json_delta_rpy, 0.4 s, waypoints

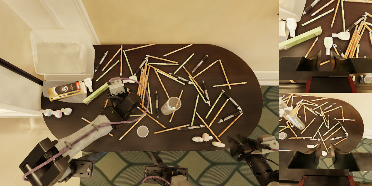R 202 -472 169, 87 24 -44, 27 -96 -1, 37. L 370 27 50, 75 25 -61, 34 -94 4, 36. Camera 195 -85 822, 24 2 -97, 8 -100 0

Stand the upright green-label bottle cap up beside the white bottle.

{"right": {"position": {"x": 0.1, "y": 0.0, "z": 0.1}, "rotation": {"roll": -0.4, "pitch": -0.2, "yaw": 0.0}, "grip": 0.42}, "left": {"position": {"x": 5.9, "y": -9.5, "z": 3.9}, "rotation": {"roll": -0.7, "pitch": -1.6, "yaw": -1.2}, "grip": 0.43}}
